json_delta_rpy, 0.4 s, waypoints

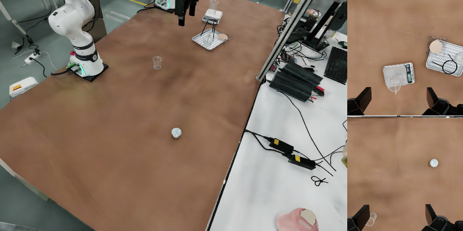R 588 -476 497, 10 -1 -99, 1 -100 1, 88. L 566 531 491, -5 -1 -100, -1 -100 1, 88. Camera 858 -1137 869, -22 53 -82, 88 47 7

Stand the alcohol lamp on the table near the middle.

{"left": {"position": {"x": -4.2, "y": -28.3, "z": -21.4}, "rotation": {"roll": 0.0, "pitch": 0.0, "yaw": -3.6}, "grip": 0.63}}
